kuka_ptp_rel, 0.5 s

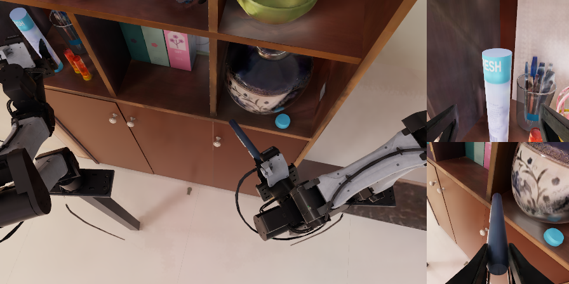R joints 115 86 47 -45 67 73, 35 -113 135, 82 43 -38, 52 -83 18, 19. L joints 20 52 12 37 -1 0, 307 511 208, 94 34 -4, 34 -94 0, 76. Camera -253 0 918, 39 1 -92, 3 -100 0

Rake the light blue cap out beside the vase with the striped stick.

R: PTP_REL {A1 -6.99, A2 5.52, A3 2.69, A4 24.65, A5 -3.33, A6 -16.16}
R: GRIP(0.0)
